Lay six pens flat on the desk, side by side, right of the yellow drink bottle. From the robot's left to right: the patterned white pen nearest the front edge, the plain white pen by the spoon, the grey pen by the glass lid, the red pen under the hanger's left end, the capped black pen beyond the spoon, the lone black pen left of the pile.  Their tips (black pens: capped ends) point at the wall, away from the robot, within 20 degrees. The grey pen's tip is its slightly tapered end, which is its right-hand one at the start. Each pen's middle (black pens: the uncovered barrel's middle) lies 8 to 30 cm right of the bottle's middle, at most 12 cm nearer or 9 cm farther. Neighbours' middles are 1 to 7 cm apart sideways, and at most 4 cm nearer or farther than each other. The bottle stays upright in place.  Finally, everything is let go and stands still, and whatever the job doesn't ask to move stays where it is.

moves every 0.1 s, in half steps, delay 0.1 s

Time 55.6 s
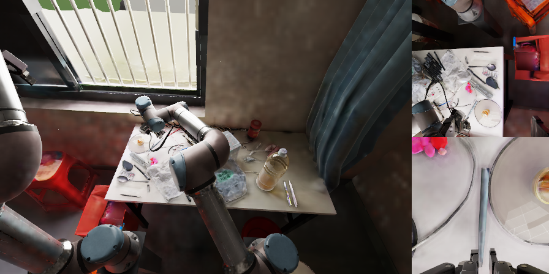C550 R433724437508599512416500555014 L353594380534594503406534505087

hold
R500514498500504500500
R504526496500506500500
R504524496500506500500
R504534496
R504538498
R504536498
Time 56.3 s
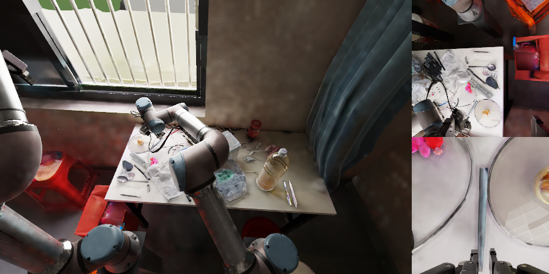C550 R433727437507599512417499556014 L353594380534594503406534505087

R504532498
R504528498
R502520498
R502514498
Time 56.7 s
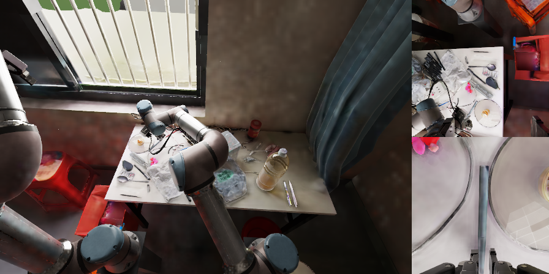C550 R433730437507599512418499557014 L353594380534594503406534505087

R502508500498502498485
R502506498498502498485
R504506498498500498485
R504506498
